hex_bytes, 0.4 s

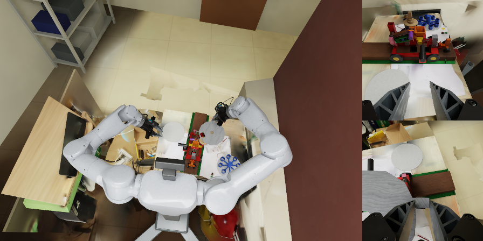R 222 1111 620, -45 87 22, 40 -2 92, 17. L -100 1164 537, 70 70 -13, -19 0 -98, 28. Camera 1355, 2 88 48, 100 -2 0

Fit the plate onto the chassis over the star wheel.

8D47728AB8C080B706FFF800800800800800800A82
